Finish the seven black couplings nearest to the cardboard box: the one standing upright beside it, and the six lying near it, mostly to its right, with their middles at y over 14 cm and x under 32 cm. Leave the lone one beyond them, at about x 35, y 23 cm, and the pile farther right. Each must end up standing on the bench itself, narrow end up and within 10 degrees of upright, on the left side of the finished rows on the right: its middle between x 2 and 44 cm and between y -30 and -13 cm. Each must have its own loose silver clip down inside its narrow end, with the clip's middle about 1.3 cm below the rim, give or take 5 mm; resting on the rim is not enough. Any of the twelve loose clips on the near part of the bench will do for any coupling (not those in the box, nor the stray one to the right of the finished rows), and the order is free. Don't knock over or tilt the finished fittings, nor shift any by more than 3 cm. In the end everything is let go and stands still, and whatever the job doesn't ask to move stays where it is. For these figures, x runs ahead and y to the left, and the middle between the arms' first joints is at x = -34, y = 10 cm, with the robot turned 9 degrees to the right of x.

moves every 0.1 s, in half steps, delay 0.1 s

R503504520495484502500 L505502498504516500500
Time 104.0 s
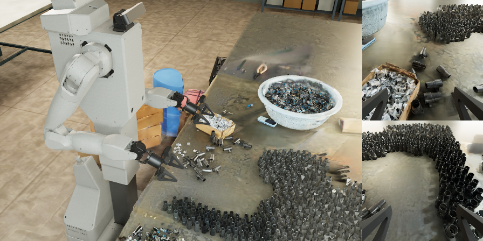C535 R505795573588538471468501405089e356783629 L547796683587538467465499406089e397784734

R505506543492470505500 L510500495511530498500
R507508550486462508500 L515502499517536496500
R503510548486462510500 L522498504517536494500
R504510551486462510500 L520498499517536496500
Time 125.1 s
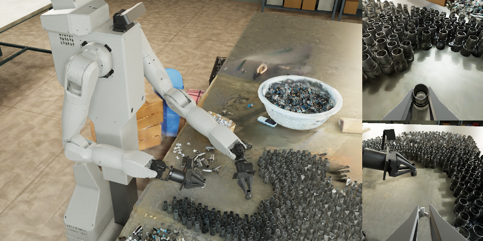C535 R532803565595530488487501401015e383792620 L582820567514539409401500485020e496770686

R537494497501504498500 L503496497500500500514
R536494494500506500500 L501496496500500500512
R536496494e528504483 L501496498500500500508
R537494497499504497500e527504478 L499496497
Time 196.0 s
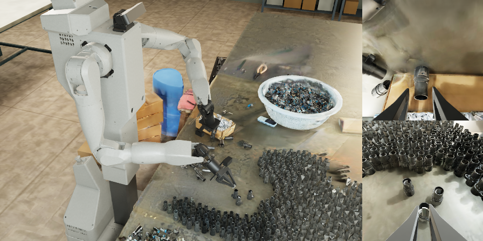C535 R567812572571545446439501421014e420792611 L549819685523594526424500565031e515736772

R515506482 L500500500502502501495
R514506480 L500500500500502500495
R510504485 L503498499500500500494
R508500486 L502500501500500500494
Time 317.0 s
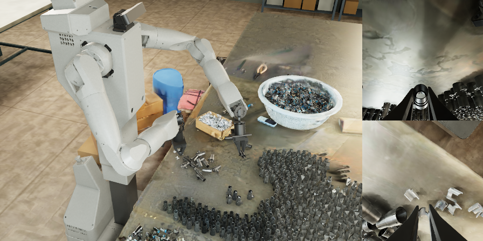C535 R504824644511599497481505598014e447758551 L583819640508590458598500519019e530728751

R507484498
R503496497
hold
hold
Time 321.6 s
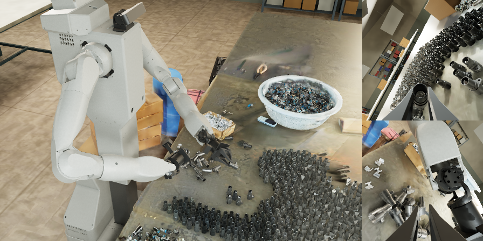C535 R513794615540521589570431485014e399742525 L562794588548507413446581477019e488779733

R498506482511514506500 L480510467492486538500
R501506481511514506500 L480510467492488538500
R503504480511516506500 L482512468491488540500
R503504482511516506500 L484516468491488540500
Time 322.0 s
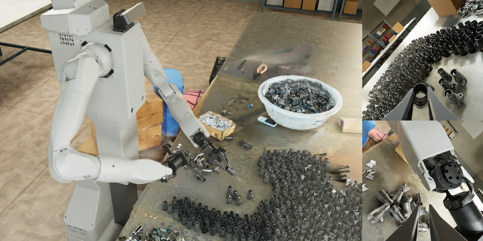C535 R513794612549516586571435472014e396741525 L559797582553516417430563467019e482784725

R498504482511516506500 L483520470491488540500
R500504483511516506500 L481522471492488538500
R500506483510514508500 L483530477491490540500
R501502485511514506500 L484532479491492540500
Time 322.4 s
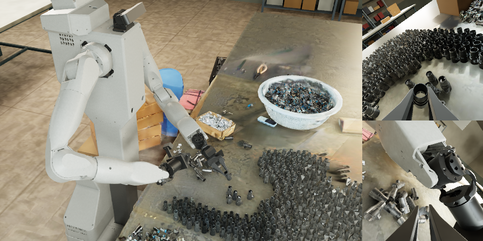C535 R514795607558512581569441459014e393741524 L557800577554525420419540457019e475787717

R501500485511516506500 L489534483493490540500
R501502485511516506500 L491532484493490540500e460510453
R499504485510514508500 L487532482491492540500
R502502484508516507500 L484534481491494540500
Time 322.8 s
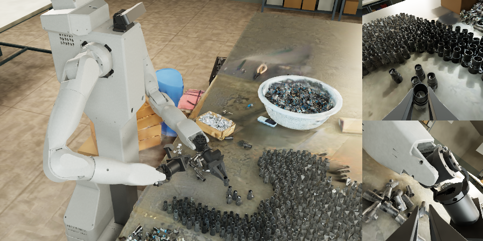C535 R516795604566509575567447448014e391740524 L556806575551536422414514450019e469788709

R504500484509516505500 L484544481495498524500
R502500490509512505500 L487546482498498510500
R498504493507508505500 L493542489
R501502492505510504500 L496538494
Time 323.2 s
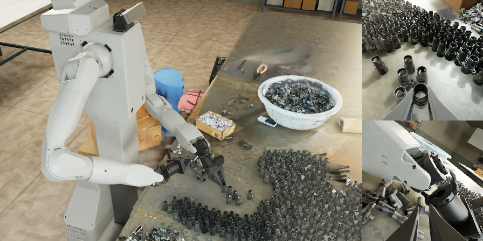C535 R517795601572508569563453439014e389740524 L554813572547541422414500448019e465789703

R502502488507512505500 L498528495
R501500492507510505500 L497522497
R499502497503506503500 L497512497
R500502494503508503500 L497504497
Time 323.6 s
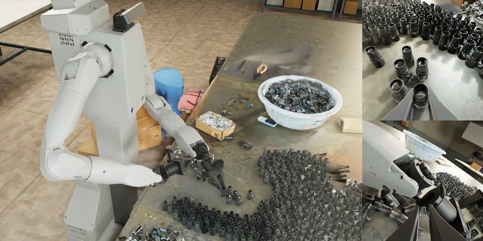C535 R517795599577508564560457433014e388740524 L554819572547541422415499448019e465789703

R504500489507512505500 L497500497
R501502492507510505500
R501502492505510504500 L497500497501500498514e509498505
R504500491507512505500 L499500497500500500513e511498506
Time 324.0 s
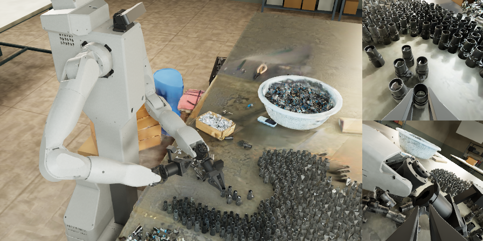C535 R518795597581507559556460427014e387740524 L554819572548541422415500448021e465789702

R504500491505510504500 L501502498500502500509
L509500505
Re492506505 L511500506
Re492506505
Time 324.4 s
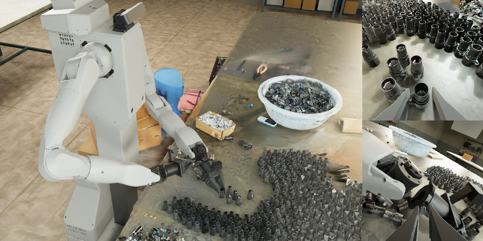C535 R519795595583508555553463424014e387740525 L553820571547541422414500449030e465789703

R494504504
R493508508
R495504507
hold
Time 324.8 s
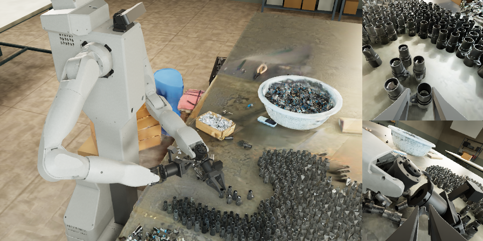C535 R519795595584508554553463423014e386740525 L553819571547541422414500448030e466789703

hold
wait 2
R505500493503506503500
R508500486506512507500
R509500482508516507500 L492482516503508497500
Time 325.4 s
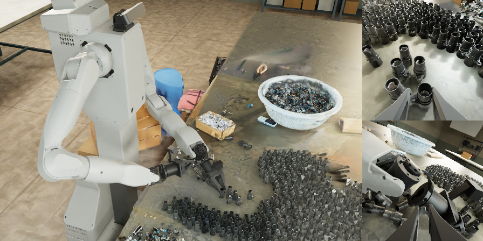C535 R519795594585508552552465422014e385740525 L553819572547541422414500448030e466789704

R508500484508516507500 L484464532506516496500
R510502485508516507500 L496462556509528493500
R510502485508516507500 L514476571512532490500
R510500485507516509500 L531488582517534489500
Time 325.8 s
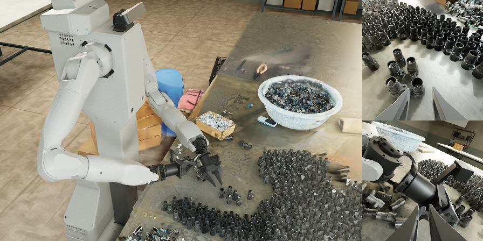C535 R522795591590510543544472415014e385741525 L549814576535542416407503462030e471788713

R511500487507516509500 L537492583517534489500
R513498488508516507500 L533490577517534489500
R514500486508516507500 L529488571516534487500
R511502487507516509500 L528490568515536489500
